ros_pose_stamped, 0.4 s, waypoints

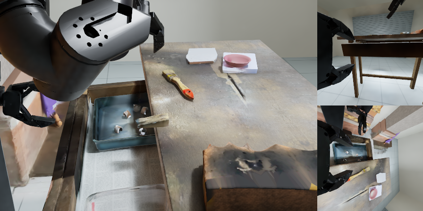R 216 96 128, -2 64 -77, 100 3 0, 91. L -38 239 -105, 96 15 -22, -22 -3 -97, 93. Camera 316 -836 425, -4 90 -43, 100 4 0
right_pose: {position: {x: 0.2156, y: 0.0960, z: 0.1277}, orientation: {x: -0.654, y: -0.675, z: -0.239, w: 0.245}}
right_gripper: {position: 0.0914}
left_pose: {position: {x: -0.0382, y: 0.2395, z: -0.1051}, orientation: {x: -0.594, y: 0.509, z: -0.405, w: 0.473}}
left_gripper: {position: 0.0930}

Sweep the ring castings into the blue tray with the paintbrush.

right_pose: {position: {x: 0.2102, y: 0.0947, z: 0.1307}, orientation: {x: -0.660, y: -0.669, z: -0.241, w: 0.242}}
right_gripper: {position: 0.0912}
left_pose: {position: {x: -0.0382, y: 0.2394, z: -0.1051}, orientation: {x: -0.594, y: 0.509, z: -0.405, w: 0.474}}
